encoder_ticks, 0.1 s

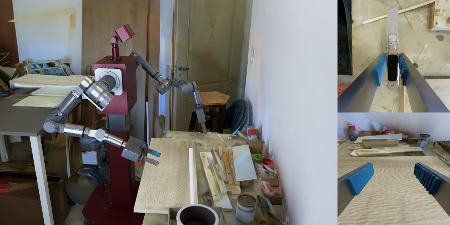R joints 47 -93 81 122 -34 -14 -153, 283 -390 113, 92 0 -39, 0 -100 0, 74. L joints -141 -108 152 -52 -24 84 -63, 522 83 70, 26 -2 -96, 6 -100 4, 23. Camera 477 -1713 842, -10 93 -34, 99 10 0
2580,992,2965,3440,1667,1887,302,74,442,816,3781,1456,1771,3008,1334,23

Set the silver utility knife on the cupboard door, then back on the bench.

2580,992,2965,3440,1667,1887,302,74,455,824,3787,1414,1770,3026,1327,0
